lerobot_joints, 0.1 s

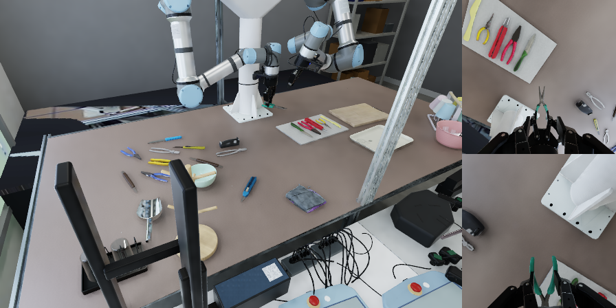R joints 17 -46 113 -116 101 -136, 278 -28 178, 0 0 -100, -56 83 0, 39. L joints -41 -142 -107 -60 -138 -95, 372 36 306, -28 -19 -94, 56 -83 0, 50. Camera 1445 -870 789, -74 38 -56, 45 89 0
{"right_j1.pos": 17.0, "right_j2.pos": -46.2, "right_j3.pos": 113.3, "right_j4.pos": -115.8, "right_j5.pos": 100.7, "right_j6.pos": -135.7, "right_grip.pos": 44, "left_j1.pos": -40.6, "left_j2.pos": -142.3, "left_j3.pos": -107.3, "left_j4.pos": -60.2, "left_j5.pos": -137.6, "left_j6.pos": -94.9, "left_grip.pos": 57}

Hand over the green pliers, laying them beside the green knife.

{"right_j1.pos": 17.2, "right_j2.pos": -45.8, "right_j3.pos": 113.4, "right_j4.pos": -116.4, "right_j5.pos": 100.9, "right_j6.pos": -135.8, "right_grip.pos": 0, "left_j1.pos": -40.7, "left_j2.pos": -142.6, "left_j3.pos": -107.4, "left_j4.pos": -60.2, "left_j5.pos": -137.7, "left_j6.pos": -94.9, "left_grip.pos": 57}
